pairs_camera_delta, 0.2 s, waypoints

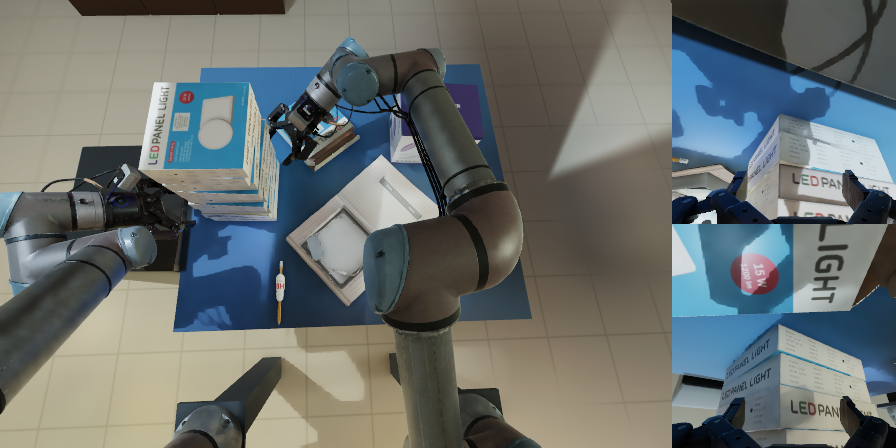R -163 -191 747, -68 62 38, 59 78 -21, 87. L -362 -43 697, 67 -9 74, -39 -89 24, 88. Camera 767, 2 -26 -96

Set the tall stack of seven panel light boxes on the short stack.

R: position x=+65 y=-32 z=-27 rotation rx=+0.0 ry=+0.2 rz=+0.6 grip=+1 | L: position x=-61 y=+10 z=-45 rotation rx=+0.7 ry=+0.3 rz=+0.4
